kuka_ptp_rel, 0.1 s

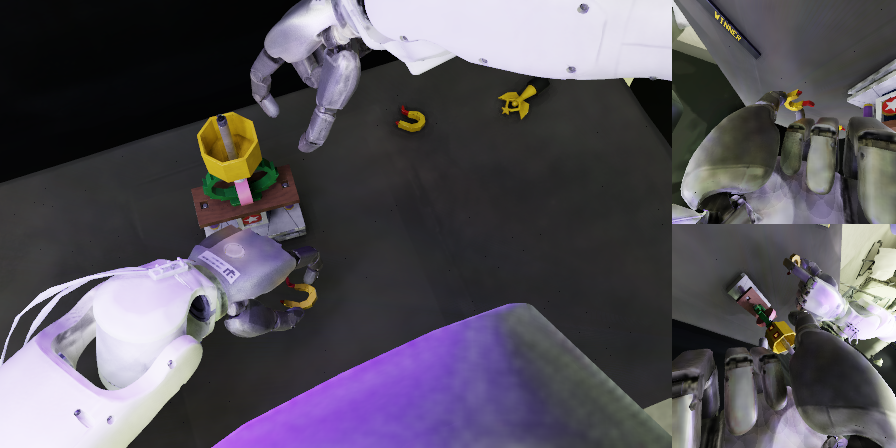R joints 116 -31 -30 78 -56 29 -2, 513 -57 247, -33 33 -88, -94 -18 28, 52, tips -35 -65 204, -32 -127 201, -14 -76 99, 6 -79 90, 22 -88 79. L joints 65 -45 4 102 -109 17 3, 379 -4 102, -15 -31 -94, 79 -61 7, 28, tips -44 78 196, -42 115 196, -18 73 100, 1 74 93, 22 80 85. Camera 187 29 789, 35 -14 -93, -37 -93 0

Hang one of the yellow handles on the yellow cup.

R: PTP_REL {A1 -0.20, A2 -0.13, A3 0.09, A4 0.15, A5 1.29, A6 0.25, A7 -1.01}
R: GRIP(51.3)
L: PTP_REL {A1 -0.05, A2 -0.72, A3 0.50, A4 0.44, A5 1.06, A6 0.29, A7 -0.93}
L: GRIP(0.0)
